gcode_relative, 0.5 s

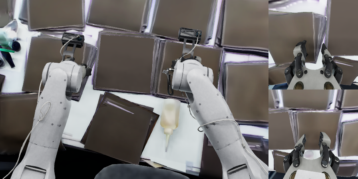R 559 -91 88, 45 1 -89, 4 -100 0, 46. L 486 266 37, 37 2 -93, 6 -100 0, 48. Camera 190 16 1284, 20 4 -98, 19 -98 0

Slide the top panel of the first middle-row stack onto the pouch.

T1 G91 G1 X0.0 Y0.0 Z0.0 A0.0 B0.0 C0.0 S47.8
T2 G91 G1 X0.5 Y0.6 Z-10.2 A0.0 B0.0 C0.0 S47.8
